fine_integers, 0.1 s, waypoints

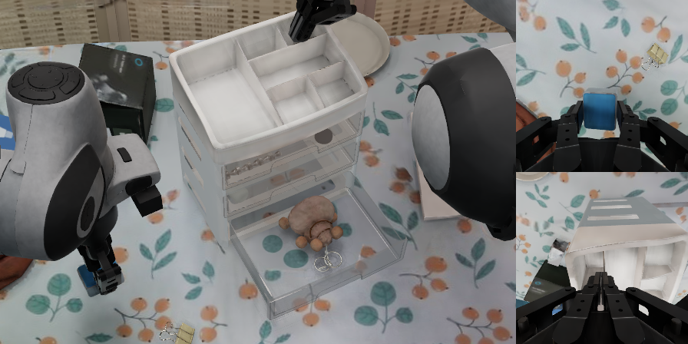R 665 -82 251, -13 35 -93, -92 -38 -1, 2. L 417 177 91, 0 1 -100, -89 -45 -1, 38. Camera -121 2 965, 61 -2 -79, -4 -100 0
66451,-8228,25116,-24032,16020,4521,152,41710,17692,9094,-26674,16479,7,3774

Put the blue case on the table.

65571,-8210,23916,-24248,15887,4701,45,41931,18284,3294,-26647,16781,6,19
